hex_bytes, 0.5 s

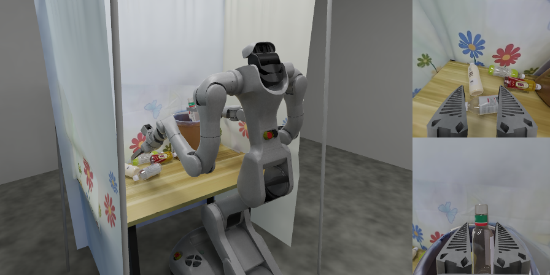R -85 492 1905, -74 8 66, 66 0 75, 77. L -362 671 1557, -52 66 55, 70 -5 72, 99. Base. Camera 820, 0 34 94, 100 0 0

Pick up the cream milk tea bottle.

7A081F80E7E980680D2B478074AB15A2361169229D800800800
